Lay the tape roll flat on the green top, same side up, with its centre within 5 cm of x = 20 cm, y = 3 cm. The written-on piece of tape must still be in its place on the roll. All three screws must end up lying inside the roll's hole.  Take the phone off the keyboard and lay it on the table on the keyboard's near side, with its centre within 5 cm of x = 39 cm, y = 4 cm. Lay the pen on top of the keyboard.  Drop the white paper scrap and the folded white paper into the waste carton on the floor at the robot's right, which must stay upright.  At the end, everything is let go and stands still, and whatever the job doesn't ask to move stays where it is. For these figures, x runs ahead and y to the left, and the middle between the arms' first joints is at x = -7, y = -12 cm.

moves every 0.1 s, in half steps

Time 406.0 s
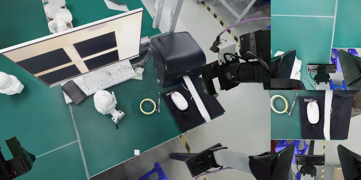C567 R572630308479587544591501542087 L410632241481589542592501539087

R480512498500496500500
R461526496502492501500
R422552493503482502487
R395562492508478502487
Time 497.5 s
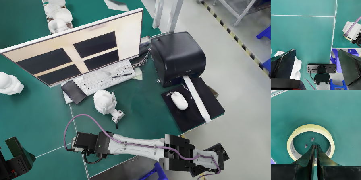C567 R459703255463593497492500600004 L410633241481589542592501539087

R502498497
R501496498
R501498498
R501496498
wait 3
R501498498500498500514
R501498498500498500510
R501498498500498500508
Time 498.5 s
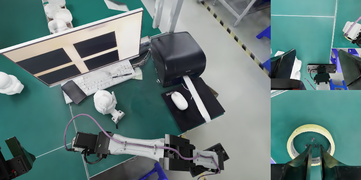C567 R459703255463593497492500600014 L410633241481589542592501539087

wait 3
R497458498501498507500
R491418500502498517500
R500380500502514524500
R510344499503528531500
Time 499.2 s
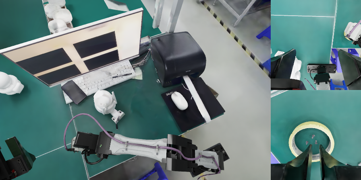C567 R461698255461592498494500600014 L410633241481589542592501539087

R526358499501550526505
R536394497498566520505
R548446497496578511508
R556480490493584505505
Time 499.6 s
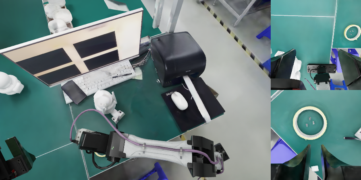C567 R469686255458590510524501597021 L410633241481589542592501539087

R555484487493586508507
R550472489493588512505
R548462492495590518507
R547462494496590519505
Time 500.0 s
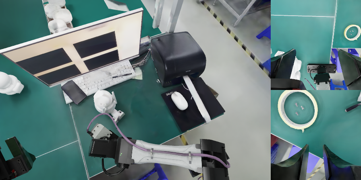C567 R479688253466592522561504579030 L410633241481589542592501539087

R554470494495590518507
R559478492496590516500
R566486493495590513507
R567486494497590514500
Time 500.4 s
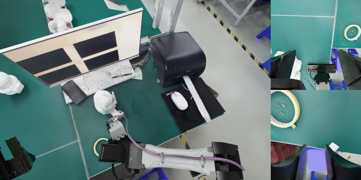C567 R488689252474592531588509548038 L410633241481589542592501539087

R569496495497590514507
R572502494499590513500
R561518497502574505500
R548530500505556498500
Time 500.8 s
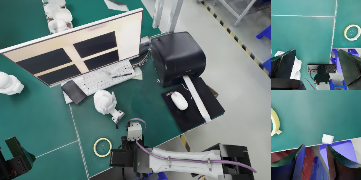C567 R497693250485592536599512511043 L410633241481589542592501539087

R529518502506536497500
R519508504508520498500
R515504502507510495500
R517504503507506495500
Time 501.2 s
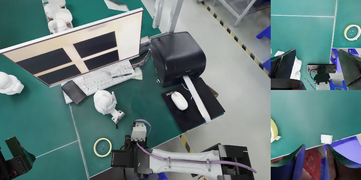C567 R498694250488592538599514499043 L410633241481589542592501539087

R517504503507504492500
R518504501507502492500
R515504502507500492500
R511504501505500496500
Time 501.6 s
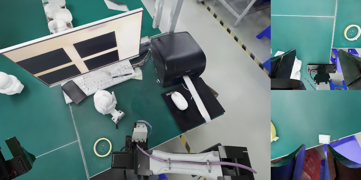C567 R500694250490591540599512499043 L410633241481589542592501539087

R508504502
R504504500
hold
hold
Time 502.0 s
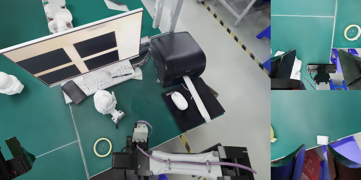C567 R501694250491591541599511498043 L410633241481589542592501539087

hold
R504516497498500495500
R506530497499500490500
R511542497499500486500
R512542495499500486500
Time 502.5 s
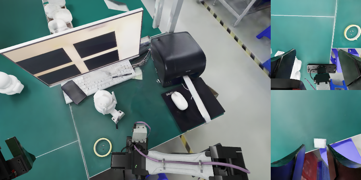C567 R502699250496591541600505498043 L410633241481589542592501539087

R509532496499500490500
R506524497499500493500
R505520498498500495500
R503520499498500495500
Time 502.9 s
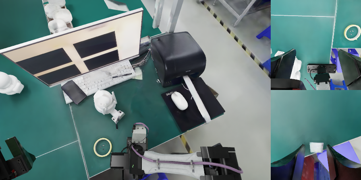C567 R503703250501591541600500498043 L410633241481589542592501539087

R501514498
R498506499
R498506499
R498506499
R498506499
R498506499
R498506499
R498506499
R498506499
R498506499
R498506499
R498506499
R498506499
R498504499500500500495
R498502499500500500495
